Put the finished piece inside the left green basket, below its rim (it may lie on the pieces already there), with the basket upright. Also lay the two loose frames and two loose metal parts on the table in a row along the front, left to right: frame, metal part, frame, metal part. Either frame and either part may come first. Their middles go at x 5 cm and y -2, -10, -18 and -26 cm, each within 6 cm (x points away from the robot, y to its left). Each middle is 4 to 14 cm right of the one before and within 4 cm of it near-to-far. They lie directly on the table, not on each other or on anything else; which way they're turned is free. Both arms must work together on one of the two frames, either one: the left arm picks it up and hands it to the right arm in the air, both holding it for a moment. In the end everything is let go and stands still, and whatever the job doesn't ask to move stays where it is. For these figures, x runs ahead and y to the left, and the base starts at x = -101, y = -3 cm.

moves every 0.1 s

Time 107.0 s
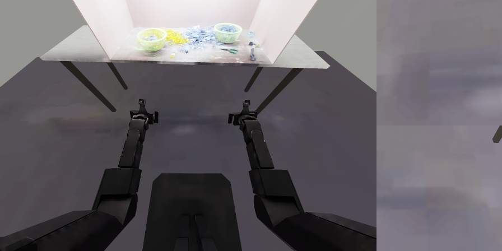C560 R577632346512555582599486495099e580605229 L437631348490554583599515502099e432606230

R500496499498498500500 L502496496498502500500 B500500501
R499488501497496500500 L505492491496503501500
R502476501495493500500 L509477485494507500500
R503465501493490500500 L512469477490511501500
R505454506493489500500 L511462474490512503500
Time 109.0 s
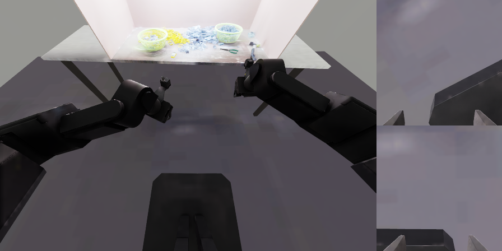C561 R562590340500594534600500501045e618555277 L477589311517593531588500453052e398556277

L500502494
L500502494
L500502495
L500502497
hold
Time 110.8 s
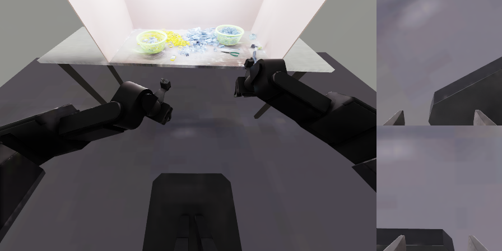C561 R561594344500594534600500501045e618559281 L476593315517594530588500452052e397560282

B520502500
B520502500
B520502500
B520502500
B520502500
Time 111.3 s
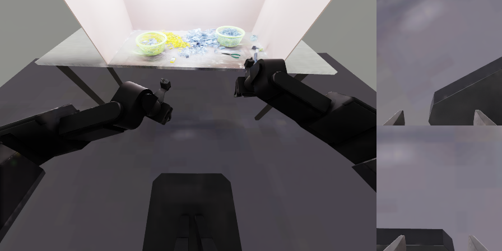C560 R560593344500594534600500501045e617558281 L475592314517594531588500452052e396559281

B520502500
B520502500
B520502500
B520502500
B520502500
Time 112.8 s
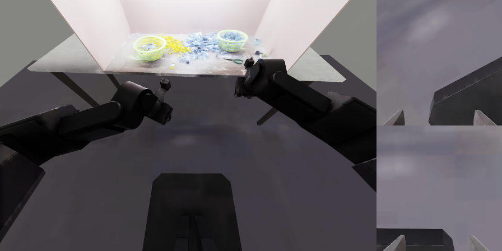C561 R561592344500594534600500502045e618557282 L476591313516594531588500453052e397558279

B520502500
B520502500
B520501500
B520501500
B520502500
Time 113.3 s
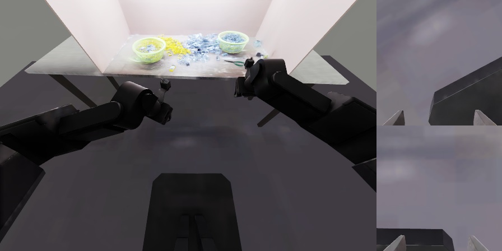C560 R561591345500594534600500502045e618556282 L476590315517594531588500453052e397557282

B520502500
B520502500
B520502500
B520502500
B520502500
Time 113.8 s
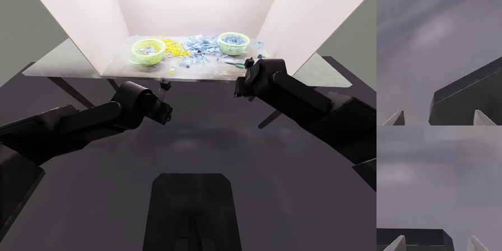C561 R561590343500594534600500501045e618555280 L476590314517594531588500452052e396556282

B520502500
B520502500
B520502500
B520502500
B520502500
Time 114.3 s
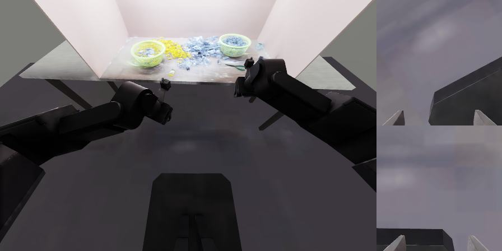C561 R560592342500594534600500501045e616557279 L475592313517594530588500452052e395558280

B520502500
B520502500
B520502500
B520502500
B520502500
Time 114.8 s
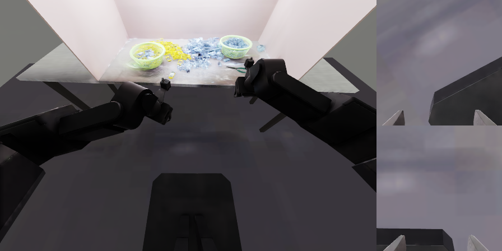C560 R559591343500594534600500501045e616556280 L474591314517594531588500452052e395557282

B520502500
B520502500
B520502500
B520502500
B520502500
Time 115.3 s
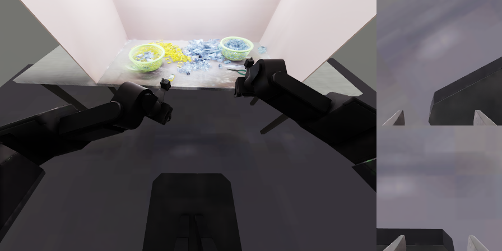C560 R558590346500594534600500501045e615555284 L473590317517594531588500452052e394556284

B520502500
B520502500
B520502500
B520501500
B520502500
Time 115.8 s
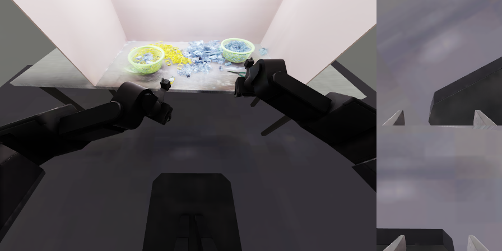C561 R560593342500594534600500501045e616558279 L475592313517594531588500452052e395559280

B521502500
B521502500
B521502500
B520502500
B520502500
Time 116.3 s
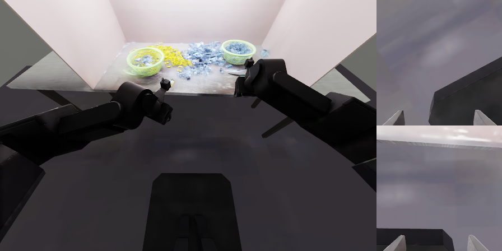C561 R563595343501594534600500499045e619559279 L478594315517594530587500451052e398560284

B520502500
B520502500
B520502500
B520502500
B520502500
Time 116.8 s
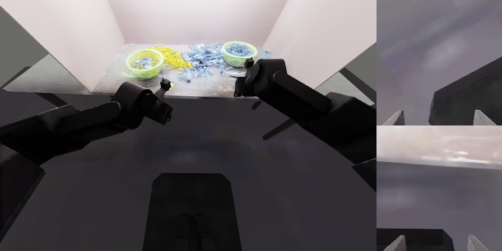C560 R561591343500594534600500501045e617556280 L476590314517594531588500452052e396557281

B520502500
B520502500
B520502500
B520502500
B520502500
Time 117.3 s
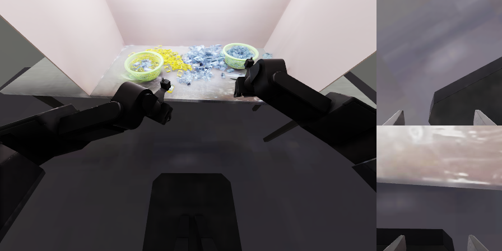C561 R558589344500594534600500501045e615554281 L473589315517594530588500452052e394555282

B520501500
B520501500
B520502500
B520502500
B520502500
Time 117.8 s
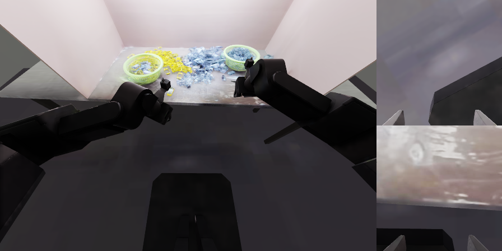C561 R561591341500594534600500500045e617556278 L476590313517594530587500452052e396557280

B520502500
B520502500
B520502500
B520502500
B520502500
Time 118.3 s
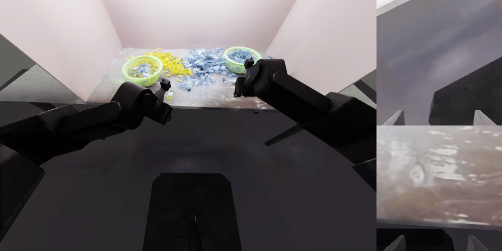C561 R557593342500594534600500500045e613558278 L471593313517594530588500452052e392559281

B520502500
B520502500
B521502500
B521502500
B521502500
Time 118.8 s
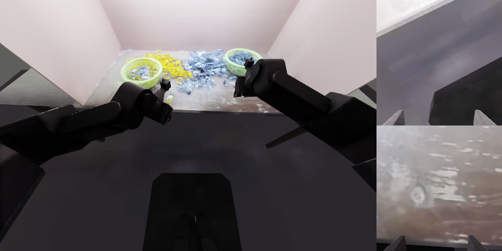C560 R557594342500594534600500501045e614559279 L472594312517594531588500452052e393560279

B520502500
B520502500
B520502500
B520502500
B520502500
